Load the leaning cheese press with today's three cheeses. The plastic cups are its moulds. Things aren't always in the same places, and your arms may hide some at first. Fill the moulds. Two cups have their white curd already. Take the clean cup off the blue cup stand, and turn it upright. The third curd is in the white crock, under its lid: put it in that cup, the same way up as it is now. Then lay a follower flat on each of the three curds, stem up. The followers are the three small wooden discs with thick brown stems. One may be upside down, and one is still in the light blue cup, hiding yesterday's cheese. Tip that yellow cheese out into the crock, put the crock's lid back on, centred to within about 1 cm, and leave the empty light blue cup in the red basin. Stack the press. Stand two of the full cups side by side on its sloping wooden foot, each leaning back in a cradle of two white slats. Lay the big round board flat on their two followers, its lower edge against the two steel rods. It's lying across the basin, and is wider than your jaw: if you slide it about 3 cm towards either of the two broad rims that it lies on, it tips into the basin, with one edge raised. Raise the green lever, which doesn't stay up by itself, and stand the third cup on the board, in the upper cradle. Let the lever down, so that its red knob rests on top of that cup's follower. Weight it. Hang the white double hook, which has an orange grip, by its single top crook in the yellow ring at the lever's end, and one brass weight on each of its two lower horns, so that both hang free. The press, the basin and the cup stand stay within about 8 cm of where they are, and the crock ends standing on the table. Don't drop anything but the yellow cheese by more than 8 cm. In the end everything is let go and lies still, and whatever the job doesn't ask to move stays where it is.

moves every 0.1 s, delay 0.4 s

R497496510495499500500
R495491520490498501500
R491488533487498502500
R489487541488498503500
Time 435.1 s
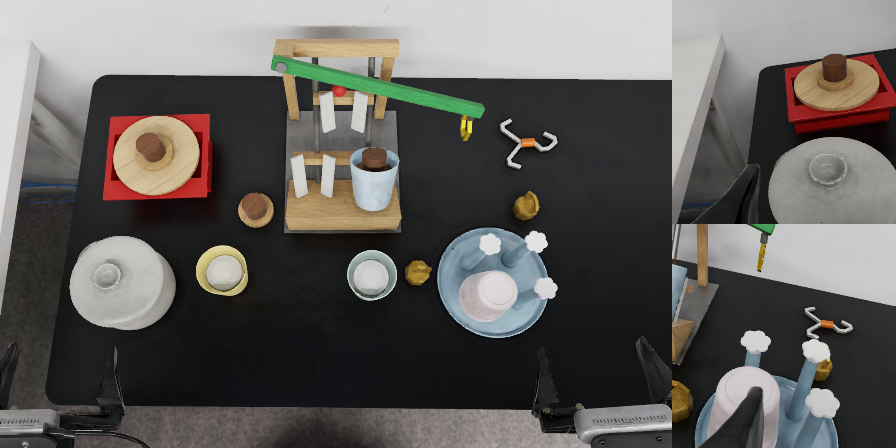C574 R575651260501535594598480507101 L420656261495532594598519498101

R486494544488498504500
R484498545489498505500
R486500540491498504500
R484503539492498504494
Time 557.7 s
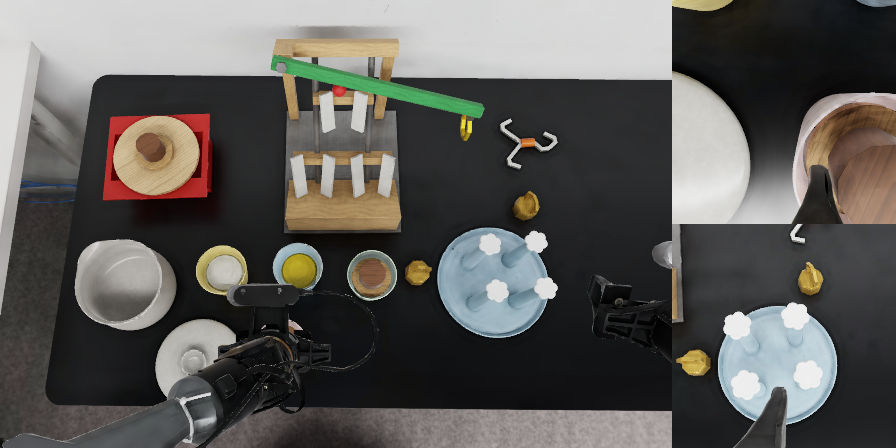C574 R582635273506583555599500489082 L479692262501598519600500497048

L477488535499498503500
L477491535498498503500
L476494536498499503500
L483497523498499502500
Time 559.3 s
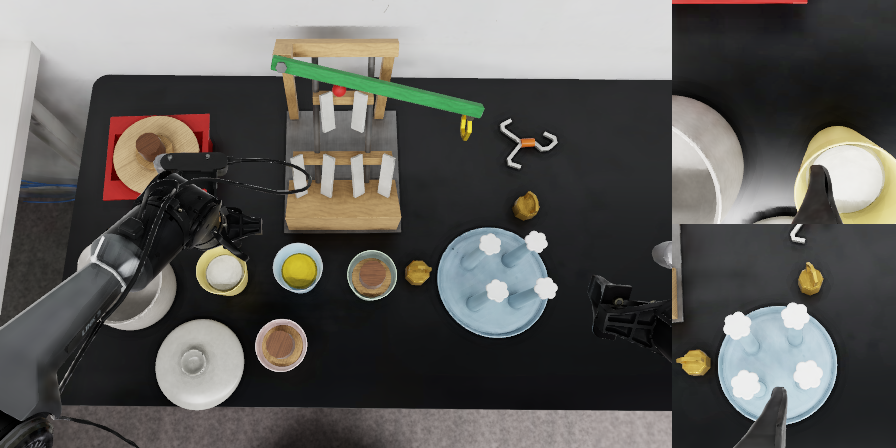C574 R582635273506583555599500489082 L455678301492598517600508500048

L482498522
L480498525499500499500
L475498531500500498500
L481498521
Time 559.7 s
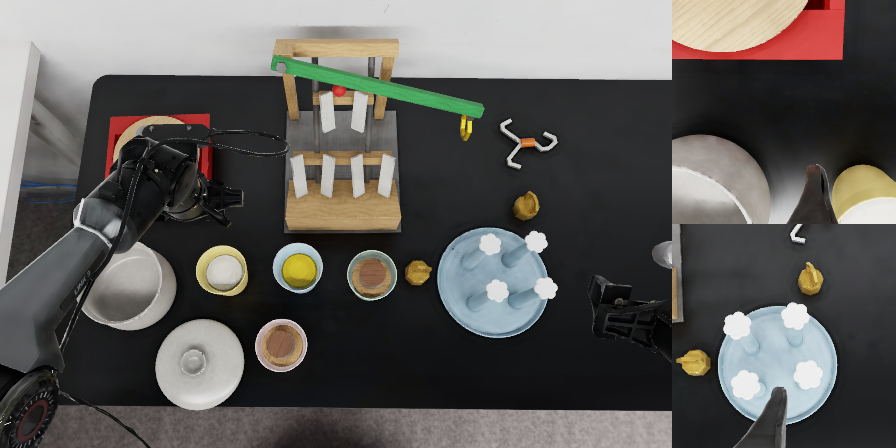C574 R582635273506583555599500489082 L449678309492598516600508500051

L481498521
L479498524500499497500
L477498528500499497500
L480498521
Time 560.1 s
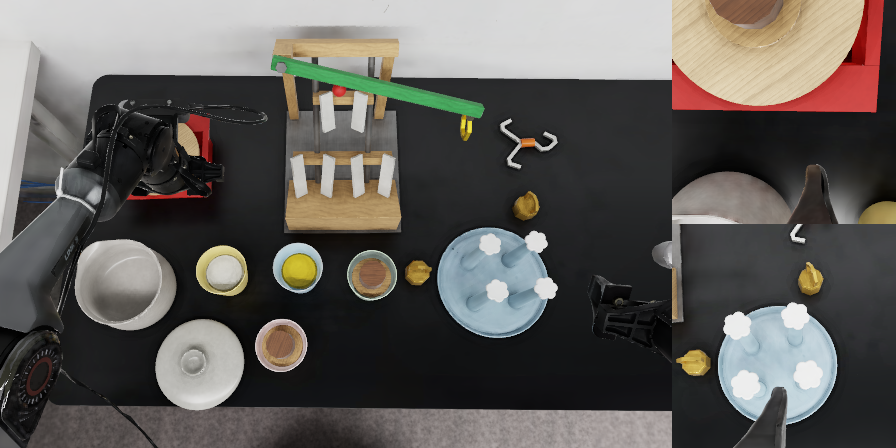C574 R582635273506583555599500489082 L441678320492598516600508500051

L484498517500500497500
L487499514500500497500
L488499514501500497500
L489499512
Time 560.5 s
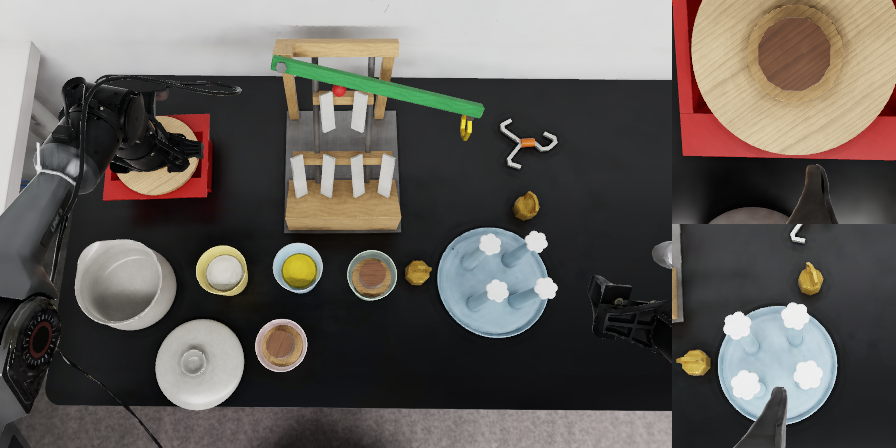C574 R582635273506583555599500489082 L435679327494598517600506500051

L492498509
L494498507500499498500
L494498506
L494498506500499497500
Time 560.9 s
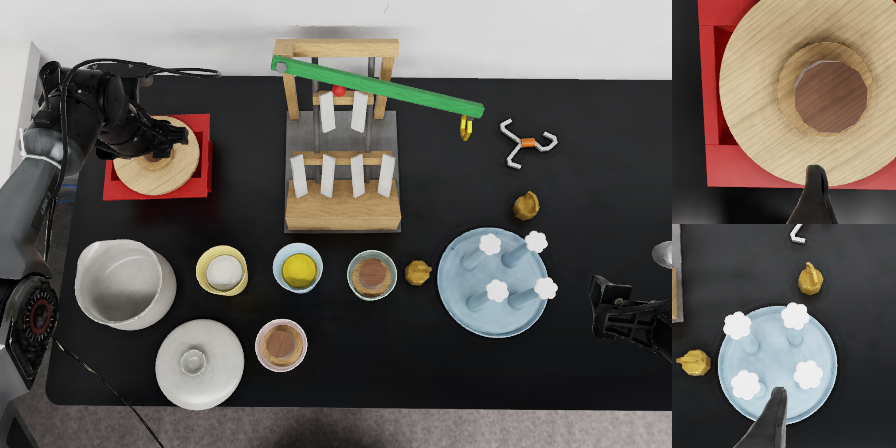C574 R582635273506583555599500489082 L430680333496598517600504500051

L494498506
L495498506
L497498504
L499497501
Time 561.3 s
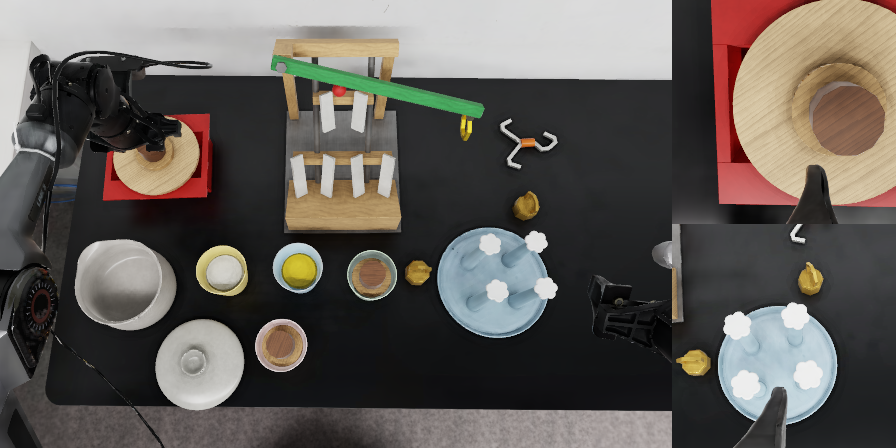C574 R582635273506583555599500489082 L427680336496598518600504501051

L500497500
L500497500
L500497500
L500497499
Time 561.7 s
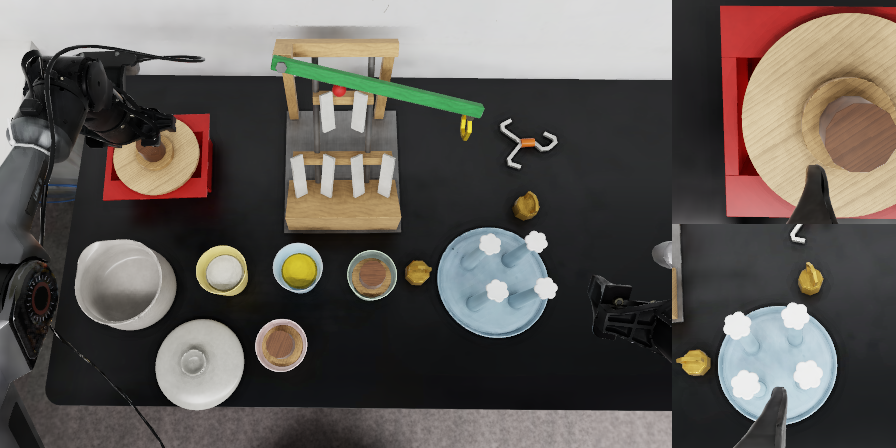C574 R582635273506583555599500489082 L426680338497598518600503501051

L500497499
L500497500
L500497500
L500497500
L500497500
L500497500
